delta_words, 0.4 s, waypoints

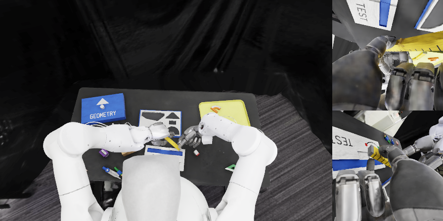R 71 1048 281, -64 20 -74, 4 -96 -29, 21, tips -43 -82 197, -42 -109 196, -22 -77 99, -3 -78 93, 16 -85 82. L 11 1031 317, 31 95 2, 62 -22 75, 17, tips -45 79 195, -47 105 194, -28 75 100, -8 77 94, 9 86 86. Camera 1154, 0 90 43, 100 0 0

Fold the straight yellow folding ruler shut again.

R left 3 down 1 near 3 tipaway 0 close 9t501497499i501503499 L right 0 close 8t500500500r500500500l500500500
